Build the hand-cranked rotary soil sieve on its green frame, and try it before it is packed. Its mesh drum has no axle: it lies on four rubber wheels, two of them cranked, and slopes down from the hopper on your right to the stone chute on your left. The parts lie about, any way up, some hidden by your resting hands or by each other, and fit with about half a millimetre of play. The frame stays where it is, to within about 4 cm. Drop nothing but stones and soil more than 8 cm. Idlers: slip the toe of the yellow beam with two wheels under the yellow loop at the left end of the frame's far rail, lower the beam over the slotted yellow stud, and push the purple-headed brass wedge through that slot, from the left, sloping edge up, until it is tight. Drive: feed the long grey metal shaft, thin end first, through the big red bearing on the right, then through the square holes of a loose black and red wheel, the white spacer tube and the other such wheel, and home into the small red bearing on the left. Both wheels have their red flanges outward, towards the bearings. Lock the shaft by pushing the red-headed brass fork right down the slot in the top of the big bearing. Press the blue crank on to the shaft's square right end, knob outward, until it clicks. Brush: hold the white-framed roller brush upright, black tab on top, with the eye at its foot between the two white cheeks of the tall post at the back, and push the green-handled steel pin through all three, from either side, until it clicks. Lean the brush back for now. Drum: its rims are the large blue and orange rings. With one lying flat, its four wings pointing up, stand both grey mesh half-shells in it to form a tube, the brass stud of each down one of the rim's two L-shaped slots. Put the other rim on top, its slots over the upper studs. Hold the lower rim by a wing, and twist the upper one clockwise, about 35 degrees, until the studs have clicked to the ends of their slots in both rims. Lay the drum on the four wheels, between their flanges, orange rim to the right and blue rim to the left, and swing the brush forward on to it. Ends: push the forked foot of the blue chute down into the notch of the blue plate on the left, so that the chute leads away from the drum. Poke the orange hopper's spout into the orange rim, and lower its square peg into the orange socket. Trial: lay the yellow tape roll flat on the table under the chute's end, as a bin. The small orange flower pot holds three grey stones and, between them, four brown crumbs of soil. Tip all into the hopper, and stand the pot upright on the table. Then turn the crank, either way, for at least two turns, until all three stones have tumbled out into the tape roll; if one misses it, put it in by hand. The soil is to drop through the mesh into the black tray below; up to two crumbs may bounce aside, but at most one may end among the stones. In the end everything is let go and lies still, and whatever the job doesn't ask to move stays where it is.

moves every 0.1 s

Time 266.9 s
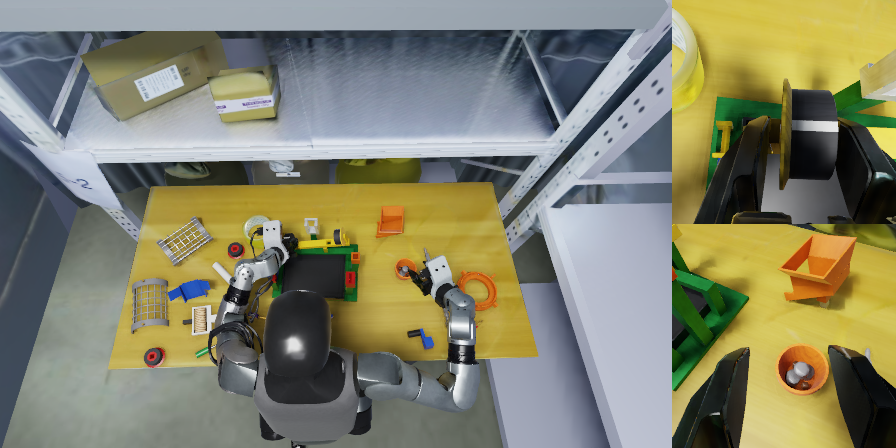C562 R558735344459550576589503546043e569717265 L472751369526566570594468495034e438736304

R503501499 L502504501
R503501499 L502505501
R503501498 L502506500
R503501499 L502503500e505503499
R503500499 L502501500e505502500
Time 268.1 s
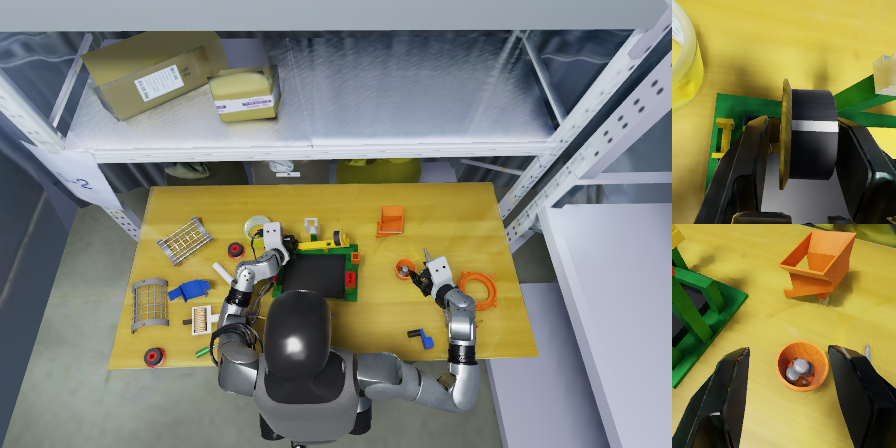C562 R558736343460551576589504545043e569717264 L472754369526566570594467496034e439737303

R502499500 L501498501
L501498501
L501498501
L501498501
L501498501
L500501501
L500504501499500499490
L500503501
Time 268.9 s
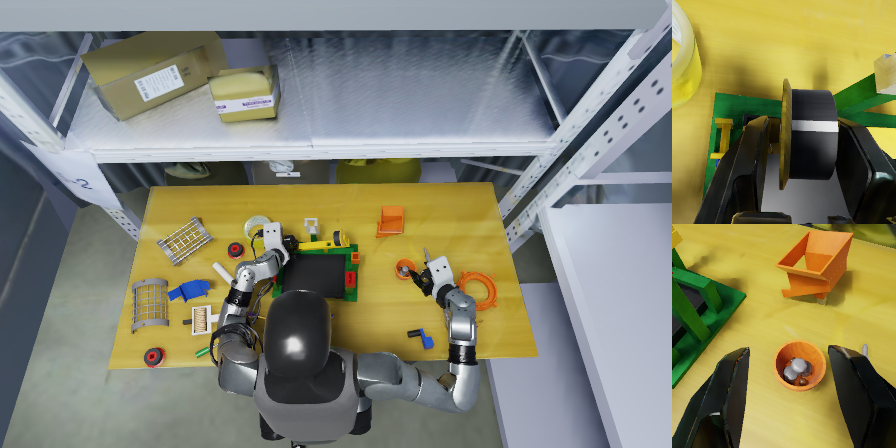C562 R559736343460551576589503545043e569717264 L472754369527566570594467496034e439737302

L500505500
L500506500
L500505500
hold
hold
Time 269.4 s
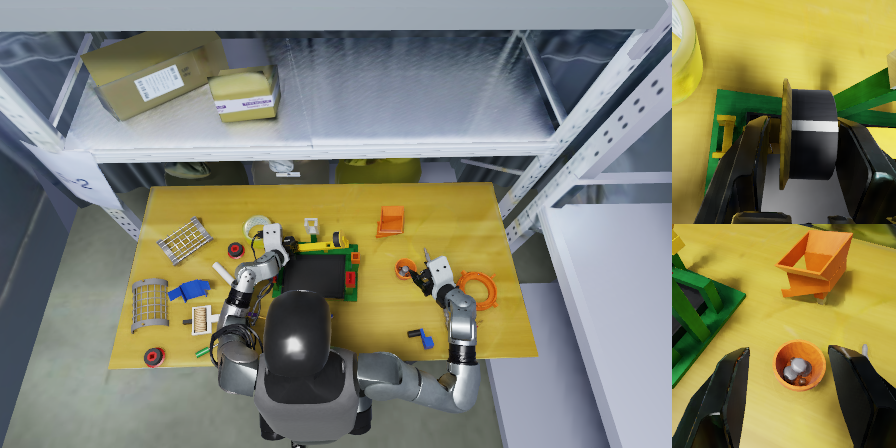C562 R559736343460551576589503545043e569717264 L472756369527567570594467496034e438738302

hold
hold
L498501501500499499490
L495502501
L493502502499499498490
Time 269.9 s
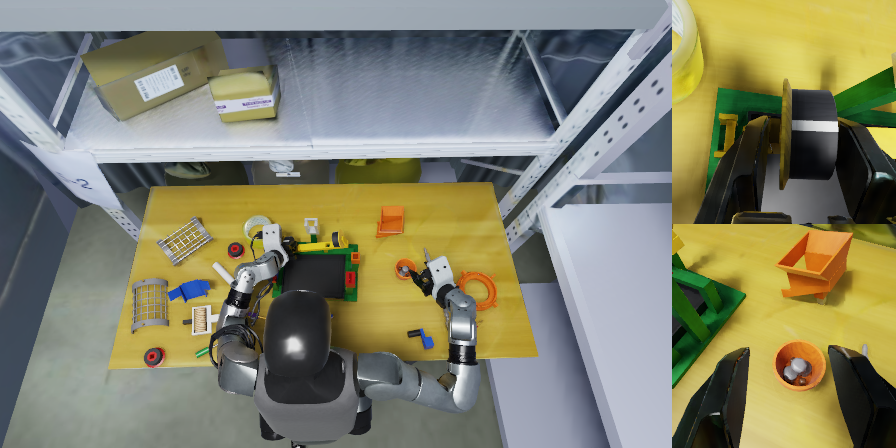C562 R559736343460551576589503545043e569717264 L471757369527567569594466497034e438738301

L492501503
L493501501
L494500498
L494501499500500501490
L495501500
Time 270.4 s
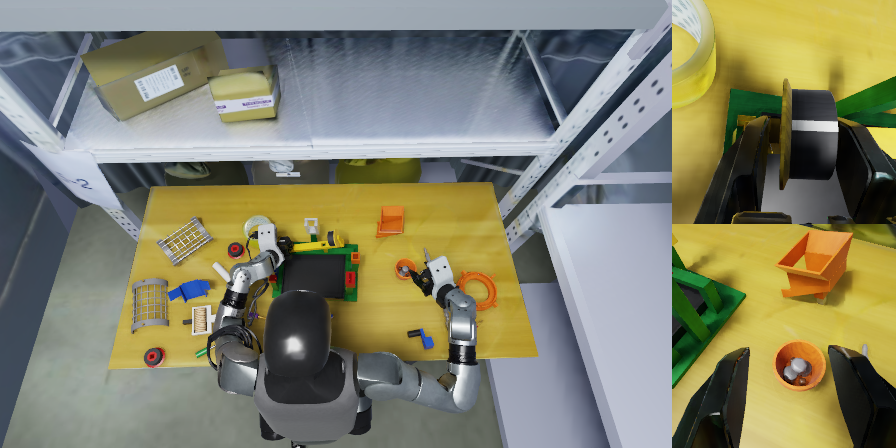C562 R559736343460551576589503545043e569717264 L468757369527567569594465497034e436738301

L500502500501500505490
L503502500501500507490
L502502500501500507490
L499502500500500505490
L501502500500500505490
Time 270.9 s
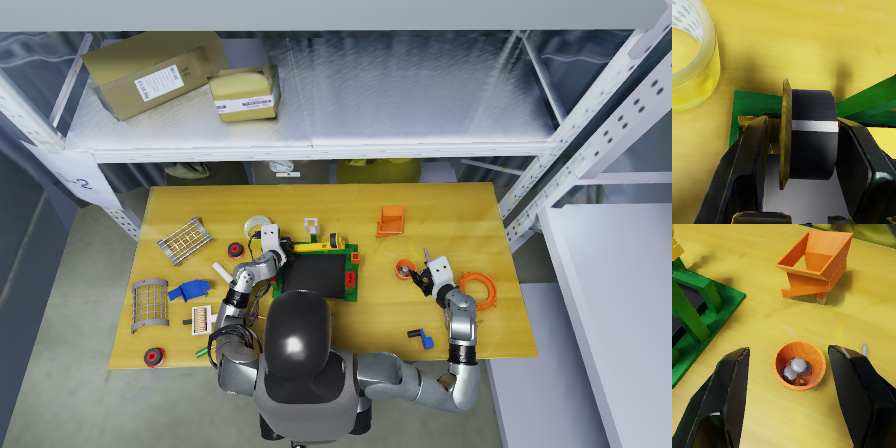C562 R559736343460551576589503545043e569717264 L469758369523568570596472497034e437737302

L503502500500500505490
L502502500500500504490
hold
hold
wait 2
L502502500500500504490
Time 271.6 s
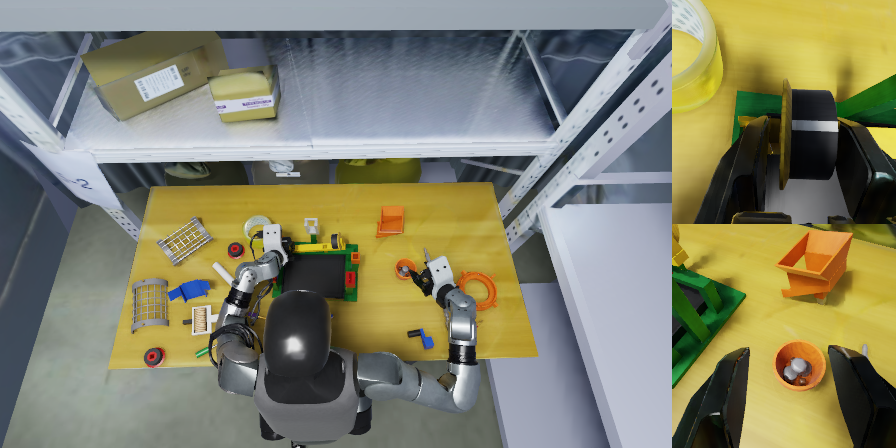C562 R559736343460551576589503545043e569717264 L469758369519569570597476497034e438737302

L503503500501500508490
L503504500501500511490
L504505500501500512490
L503504500500500508490
L502502500500500504490
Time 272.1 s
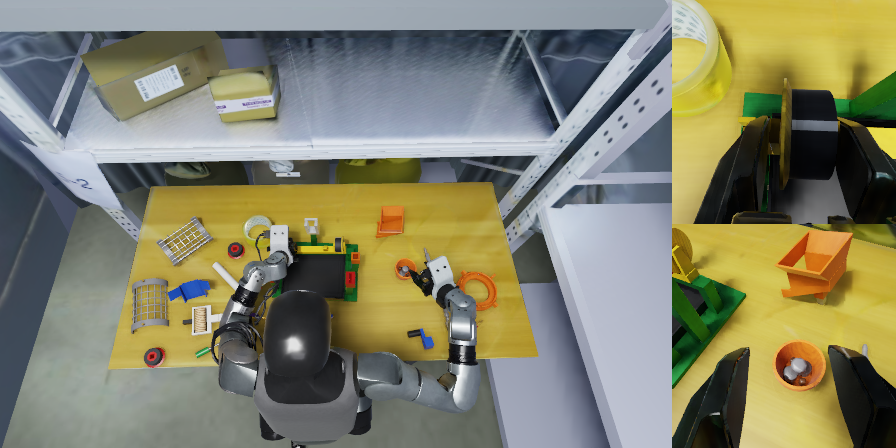C562 R559736343460551576589503545043e569717264 L470759369510570571599489497034e440737304

L501502500
L501502500
L501501500
hold
L501502500
L501502500
L501501500
hold
L501502500
L501502500
L501502500
L501501500500500500514
L501501500500500500511
L501501499500500500509
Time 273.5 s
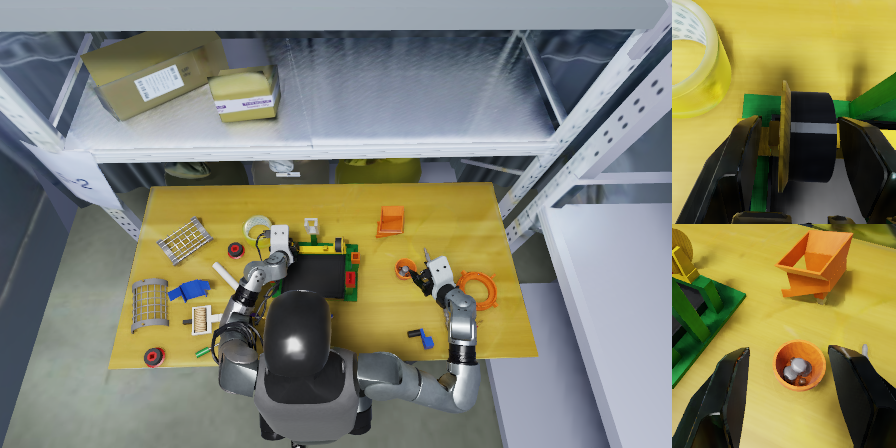C562 R559736343460551576589503545043e569717264 L470759369510570571599489497044e440737304

L501502499
L501502499
hold
hold
hold
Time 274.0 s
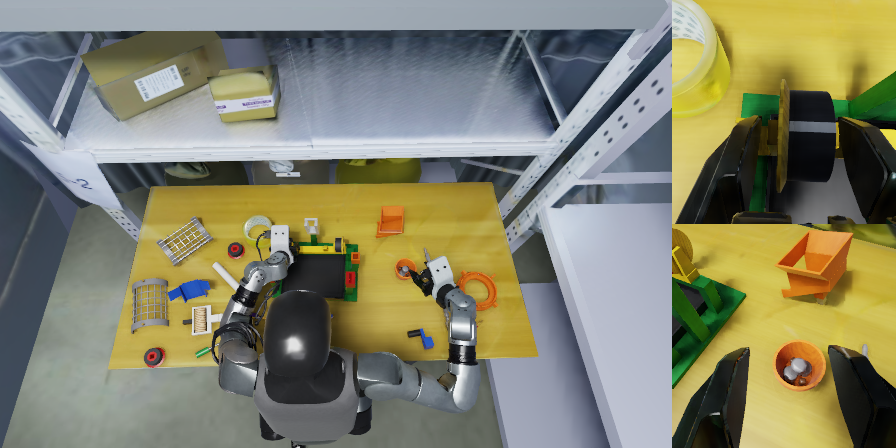C562 R559736343460551576589503545043e569717264 L470759369510570571599489497044e440737304

hold
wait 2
R486496497499496500494 L499493492
R471493494499493499494 L498485485
R462491493499491498500 L498479481
R460496492498491497500 L492474484501502499500
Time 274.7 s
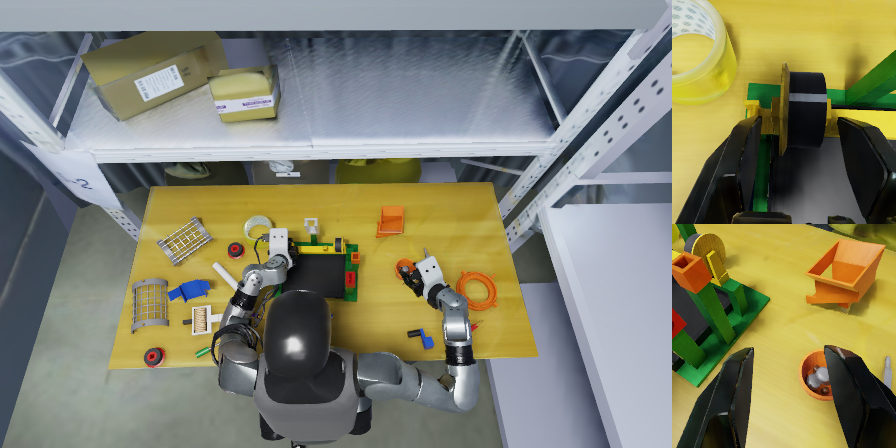C562 R549733341454552572585503552038e569716265 L469755364509570571599490497044e439738302

R459501491498490497500 L485470486502503499500
R458505491498490498500 L482468487503504499500
R471506493498493499500 L489478491502503498500
R471508493497493499500 L486483491505505498500
R467509492497492498500 L480484490509506498500
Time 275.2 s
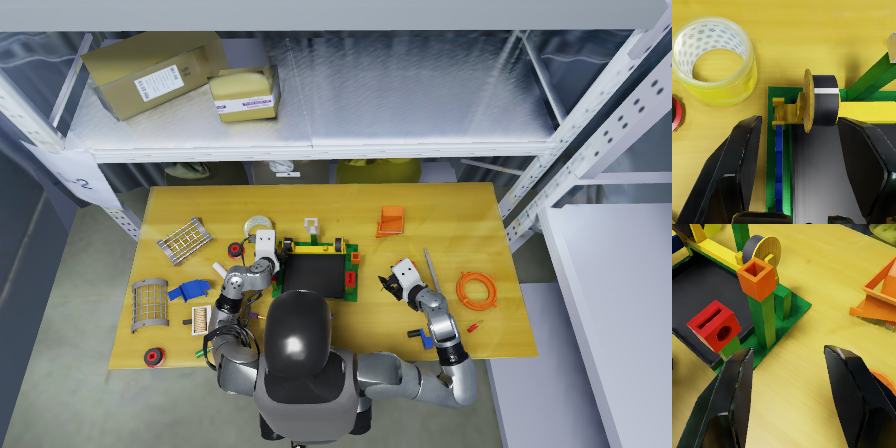C562 R535733338448554565578500562038e569716267 L462745359513566574599490492044e433736300

R459510491497490498500 L473479489513507499500
R472509492497493499500 L484482494510505499500
R472511492497494499500 L479483493507505500500
R469512492497493498500 L473484490504507500500
R460513490497490498500 L465482485504509500500
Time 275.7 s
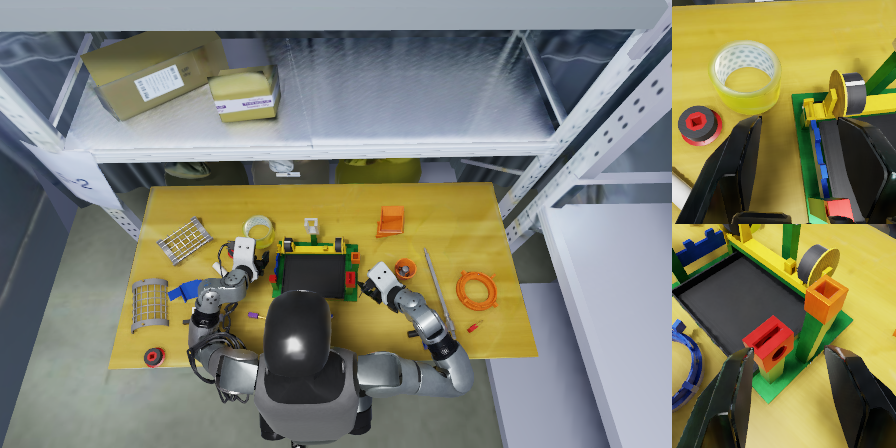C562 R520736335442556559570498571038e569718274 L451739354520558579598492481044e423734292

R471513490496493498500 L477485489503507499500e474483479
R471514490496493498500 L475487489501505500500e474479477
R468514490496493498500 L470487489
R461515489496491498500 L465485487499502499500
R471515489495493499500 L472488491e486483482
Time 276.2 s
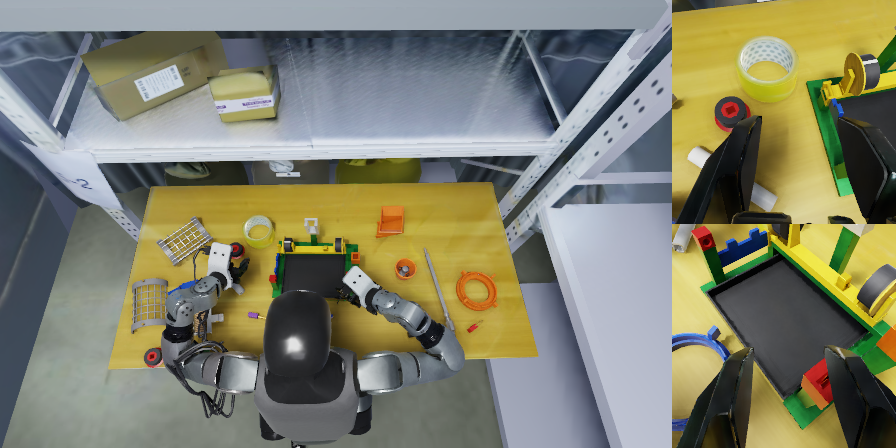C562 R506739332437559551561498579038e566721284 L439734348526558577596493473044e414727282

R471516489495492498500 L469491490502502500500e490489479
R468516490496492497500 L466492488504504499500
R461517489496490497500 L458489487507504500500
R473516489496493497500 L466490491505502502500
R473517489496493497500 L468495493507502502500
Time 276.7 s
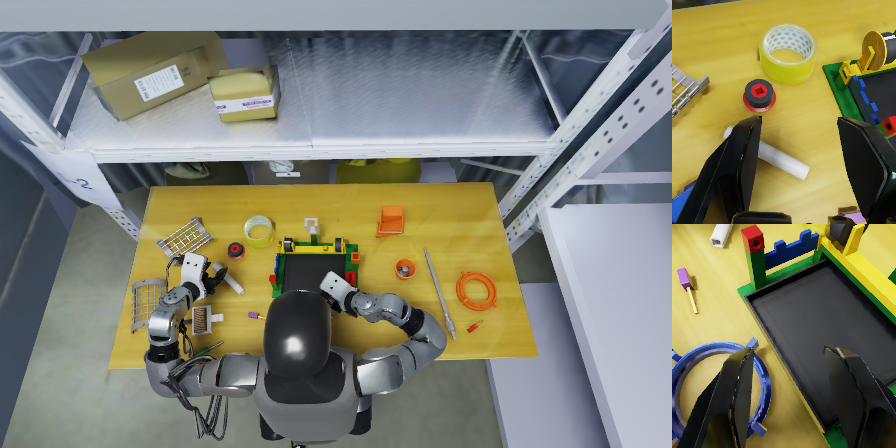C562 R493744328434562542552499585038e559725295 L427733341532556576594492467044e412724270

R469516490497492497500 L469502492507504501500e499494470
R461517489497489497500e474507526 L462509489507504502500
R475515492498492496500e484501517 L473501495507503502500
R474515493498493497500 L485497500505501502500
R468515492499492498500 L494496501
